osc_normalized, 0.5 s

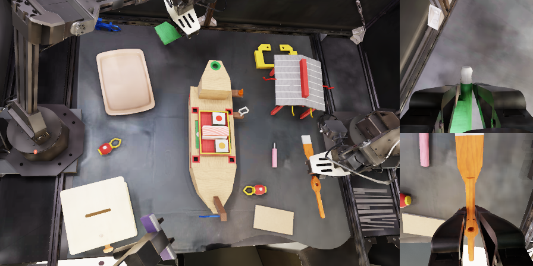R -115 -279 98, 2 2 -100, 6 -100 -2, 10. L 331 89 94, 12 -24 -96, -88 -47 1, 14. Camera -255 197 861, 31 -18 -93, -4 -98 18

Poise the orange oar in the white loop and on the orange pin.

[0.276, 0.086, 0.230, 0.031, -0.055, -0.024, 1.00, -0.092, -0.116, 0.149, -0.274, -0.107, 0.053, 1.00]
